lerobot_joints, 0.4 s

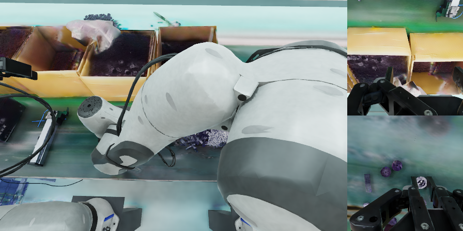R joints 49 34 13 -114 -13 146 65, 277 233 13, 0 0 -100, -14 99 0, 19. L joints 6 -59 16 -159 7 126 15, 346 427 380, 46 0 -89, -2 100 -1, 88. Camera 67 13 713, 46 1 -89, 3 -100 0
{"right_j1.pos": 49.0, "right_j2.pos": 33.8, "right_j3.pos": 13.4, "right_j4.pos": -114.4, "right_j5.pos": -13.2, "right_j6.pos": 146.2, "right_j7.pos": 64.8, "right_grip.pos": 21, "left_j1.pos": 6.0, "left_j2.pos": -59.1, "left_j3.pos": 16.2, "left_j4.pos": -158.7, "left_j5.pos": 7.2, "left_j6.pos": 126.5, "left_j7.pos": 14.6, "left_grip.pos": 100}

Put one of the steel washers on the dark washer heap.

{"right_j1.pos": 48.0, "right_j2.pos": 29.0, "right_j3.pos": 14.7, "right_j4.pos": -115.4, "right_j5.pos": -11.6, "right_j6.pos": 142.6, "right_j7.pos": 63.8, "right_grip.pos": 0, "left_j1.pos": 6.0, "left_j2.pos": -59.1, "left_j3.pos": 16.2, "left_j4.pos": -158.7, "left_j5.pos": 7.2, "left_j6.pos": 126.5, "left_j7.pos": 14.6, "left_grip.pos": 100}
